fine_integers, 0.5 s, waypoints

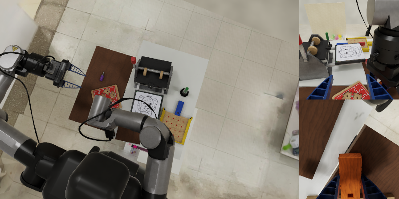R 263 126 16, 0 0 -100, -61 79 0, 29. L 349 266 237, 8 -97 -21, -100 -9 0, 49. Camera 228 -119 1245, 16 8 -98, 41 -91 0
26259,12607,1601,-10162,29697,-6,2901,34874,26627,23686,14345,-13194,11573,4857

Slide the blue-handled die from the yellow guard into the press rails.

26232,12588,1476,-10101,29728,-7,4760,34887,26606,23702,14321,-13212,11580,4980
